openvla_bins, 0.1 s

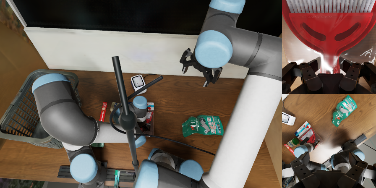R 204 -61 651, -1 55 83, 72 58 -37, 85. L -10 240 1102, -2 70 72, 100 4 -1, 35. Camera 1081, 1 -55 -83

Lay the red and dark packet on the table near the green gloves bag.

128 128 128 128 128 128 255 129 117 112 128 128 128 0
